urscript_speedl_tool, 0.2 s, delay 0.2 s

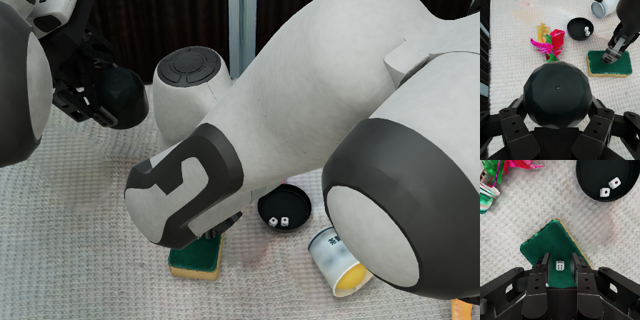R -54 898 513, 0 100 -1, 75 -1 -66, 26. L -180 794 655, 57 82 -7, -11 0 -99, 69. Camera 955, 0 82 57, 100 0 0

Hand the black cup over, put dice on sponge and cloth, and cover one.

speedl(in_tool([0.100, 0.059, -0.056, 0.00, 0.02, -0.06]), a=5) # right
rq_move(174) # right
speedl(in_tool([0.000, 0.000, 0.000, 0.00, 0.00, 0.00]), a=5) # left
rq_move(105) # left
